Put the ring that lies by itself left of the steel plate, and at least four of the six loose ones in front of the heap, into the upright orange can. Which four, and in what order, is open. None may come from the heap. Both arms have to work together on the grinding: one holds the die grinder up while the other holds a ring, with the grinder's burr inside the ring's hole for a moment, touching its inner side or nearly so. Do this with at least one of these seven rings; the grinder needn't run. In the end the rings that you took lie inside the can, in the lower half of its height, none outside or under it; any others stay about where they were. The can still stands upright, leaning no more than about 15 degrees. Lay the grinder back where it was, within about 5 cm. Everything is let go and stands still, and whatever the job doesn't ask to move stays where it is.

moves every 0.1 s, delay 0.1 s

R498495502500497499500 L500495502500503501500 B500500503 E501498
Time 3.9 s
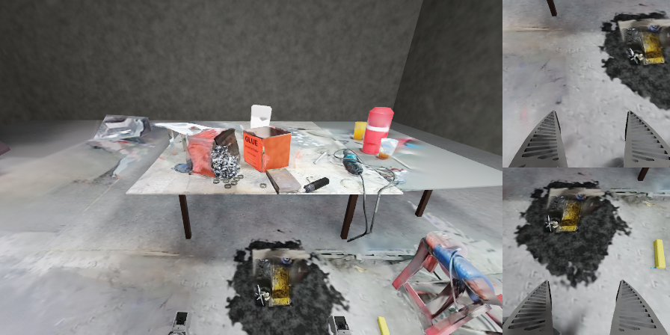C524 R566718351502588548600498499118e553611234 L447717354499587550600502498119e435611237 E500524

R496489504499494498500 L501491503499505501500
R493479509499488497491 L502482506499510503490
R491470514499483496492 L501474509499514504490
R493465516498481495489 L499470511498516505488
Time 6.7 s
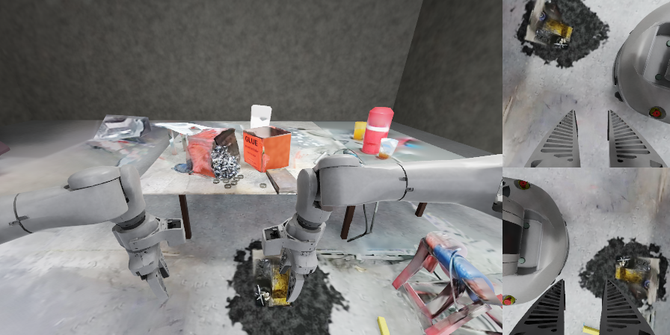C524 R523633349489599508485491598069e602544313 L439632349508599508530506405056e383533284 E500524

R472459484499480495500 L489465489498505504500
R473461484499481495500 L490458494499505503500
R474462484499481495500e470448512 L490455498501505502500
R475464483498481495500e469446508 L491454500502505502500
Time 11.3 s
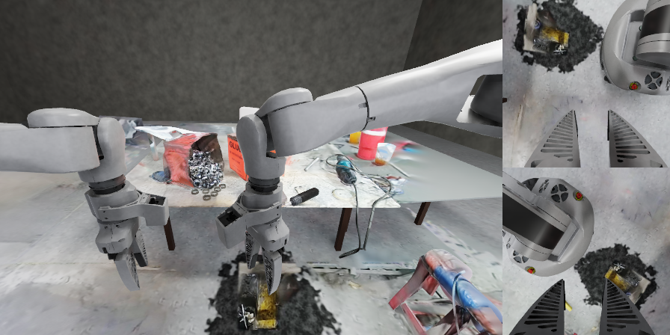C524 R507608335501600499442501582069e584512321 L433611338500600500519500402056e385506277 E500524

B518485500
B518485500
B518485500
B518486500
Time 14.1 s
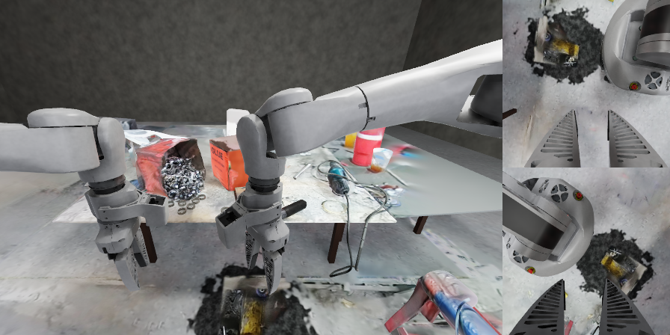C524 R506609333501600499442501582068e583514319 L432612336500600500519500402056e384507276 E500524

B518486500
B518485500
B518485500
B518485500
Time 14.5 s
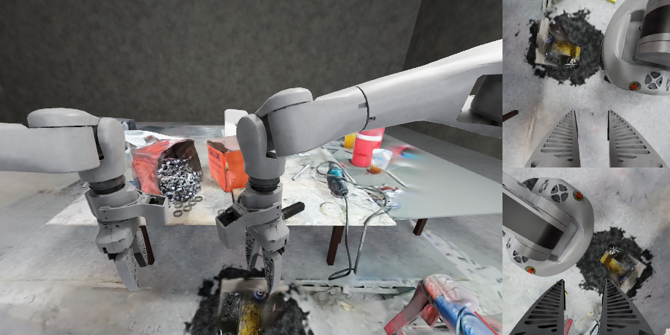C524 R509610331501600499443501582068e586515317 L435613334500600500518500402056e387508274 E500524

B517485500
B517485500
B517486500
B518486500
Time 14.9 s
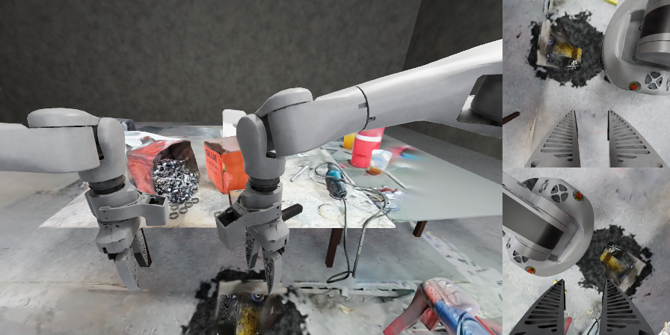C524 R507606329501600499443501582068e584510315 L434608333500600500518500402056e385503273 E500524

B518486500
B518485500
B518485500
B518485500
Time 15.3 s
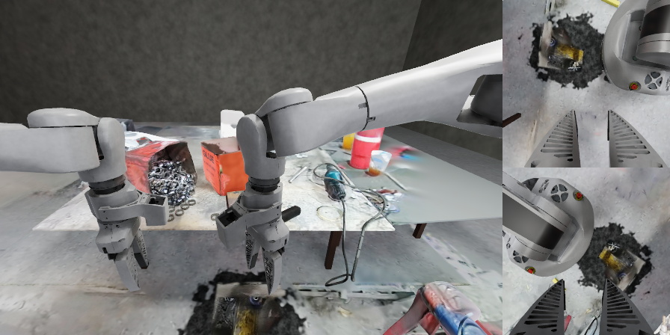C524 R501605332501600499443501582068e578510318 L427608336500600500518500402056e379503275 E500524

B517485500
B517486500
B517486500
B517486500
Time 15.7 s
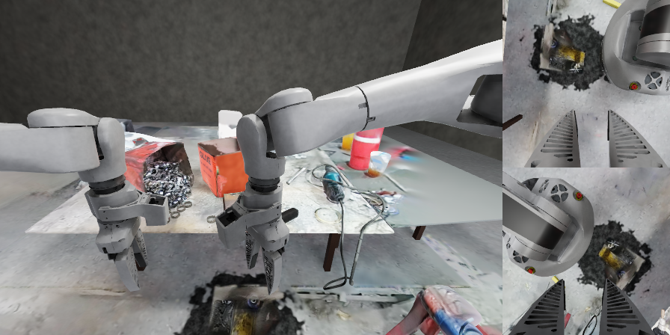C524 R508606334501600499444501583068e586511319 L435609338500600500517500401056e386504279 E500524

B518486500
B518485500
B518485500
B518485500
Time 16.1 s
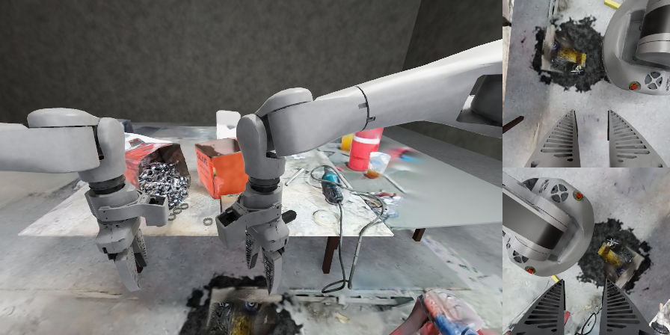C524 R505610333501600499442501582068e583514319 L432612336500600500518500402056e384507275 E500524

B518485500
B518485500
B518485500
B518486500
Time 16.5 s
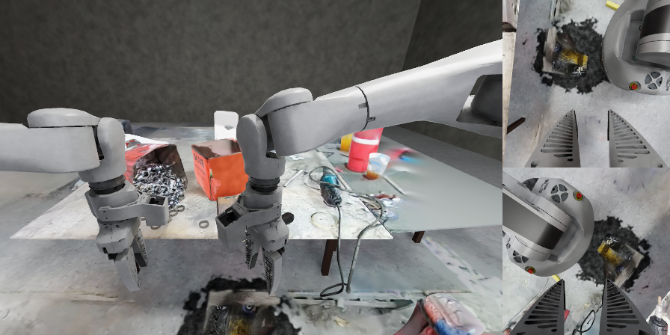C524 R508606333501600499443501582068e585511319 L434609336500600500518500402056e386504276 E500524

B517486500
B517486500
B517485500
B517485500
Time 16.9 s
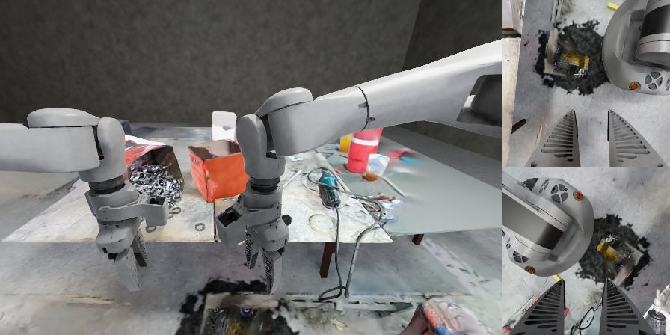C525 R505611332501600499444501583068e583516317 L432614336500600500517500401056e383509276 E500524

B518485500
B518485500
B518486500
B518486500
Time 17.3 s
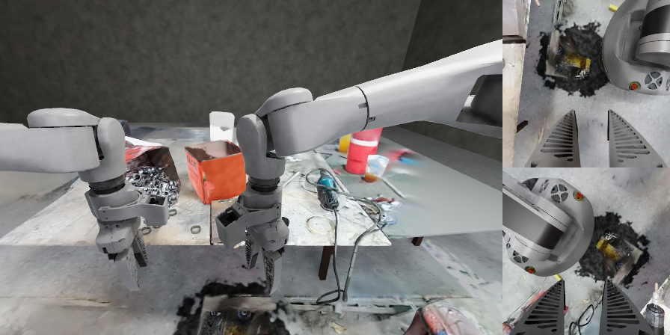C525 R506613332501600499441501581068e584518319 L433616335500600500520500402056e385511274 E500524

B518486500
B517486500
B517485500
B517485500
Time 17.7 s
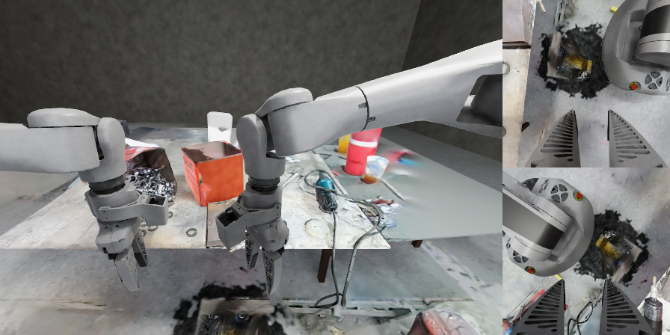C524 R507606334501600499443501582068e585511319 L434609337500600500518500402056e385504277 E500524

B518485500
B518485500
B518485500
B518485500
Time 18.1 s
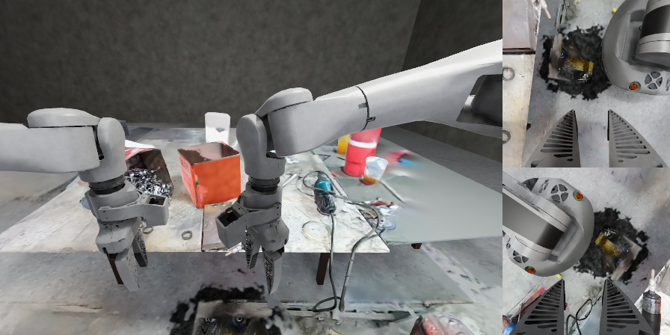C525 R506611332501600499442501581068e584516319 L433614335500600500519500402056e385509274 E500524

B518486500
B518486500
B517486500
B517486500
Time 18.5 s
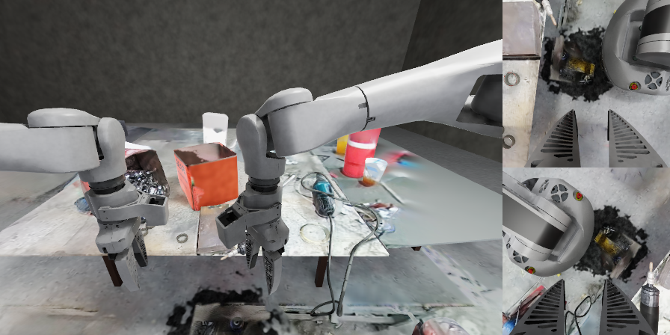C524 R506610331501600499443501582068e584515317 L433613335500600500518500402056e384508275 E500524

B517485500
B517485500
B518485500
B518485500
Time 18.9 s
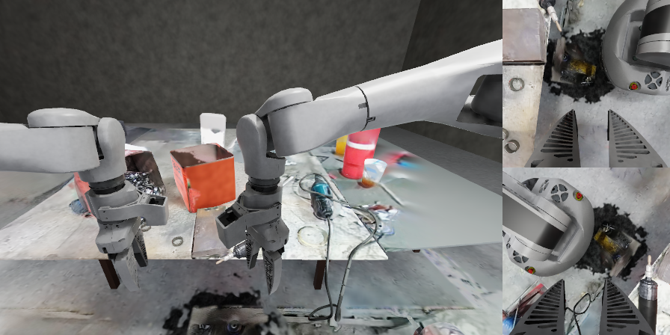C524 R507608334501600499442501581068e585512320 L434610336500600500519500402056e386505276 E500524

B518486500
B519489500
B520492500
B521495500
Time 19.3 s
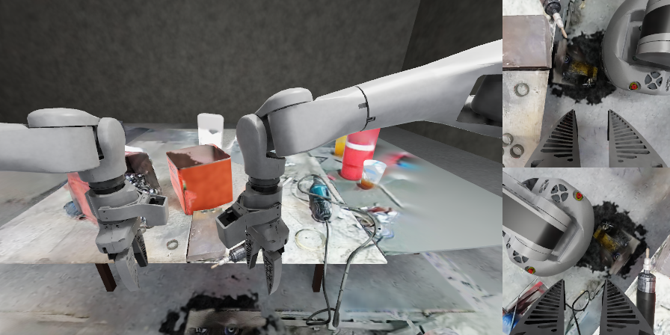C524 R505607331501600499443501582068e583512316 L432610334500600500518500402056e383505274 E500524

B522496500
B522497500
B522498500
B522498500
